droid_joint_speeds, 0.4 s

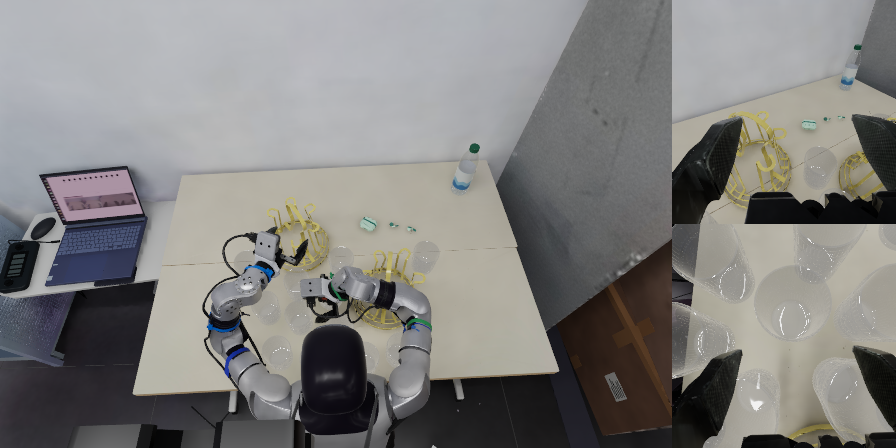R joints -85 -31 52 -7 41 69 50, 264 54 132, -6 54 -84, 100 7 -2, 82. L joints -70 51 5 -13 -100 76 34, 368 100 334, 86 -48 -18, -49 -87 0, 81. Camera -129 -6 1128, 55 -1 -83, -6 -100 -3

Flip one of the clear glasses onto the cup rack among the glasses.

[0.08, 0.05, 0.04, 0.00, -0.02, -0.05, -0.09, 0.00, -0.04, 0.05, -0.04, 0.04, -0.07, -0.01, 0.04, 0.01]
